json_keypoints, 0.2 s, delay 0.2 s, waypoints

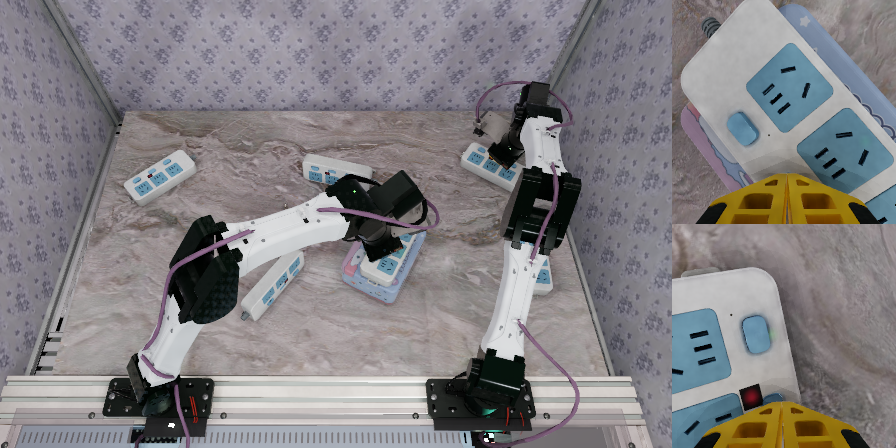R 574 -437 44, 41 1 -91, 66 -69 29, 0. L 288 -126 119, 32 -26 -91, -91 -36 -22, 0. Camera -172 -30 932, 52 0 -85, 0 -100 0
{"right": {"points": [525.1, -438.5, 153.4, 567.7, -430.4, 41.0, 580.9, -444.3, 46.8]}, "left": {"points": [249.8, -95.1, 228.2, 279.1, -129.7, 116.6, 297.3, -122.5, 121.0]}}

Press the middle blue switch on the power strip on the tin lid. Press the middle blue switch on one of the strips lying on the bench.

{"right": {"points": [524.6, -437.9, 148.5, 568.7, -429.5, 36.8, 581.9, -443.4, 42.7]}, "left": {"points": [248.0, -92.9, 223.9, 278.6, -128.6, 113.0, 296.6, -121.1, 117.4]}}
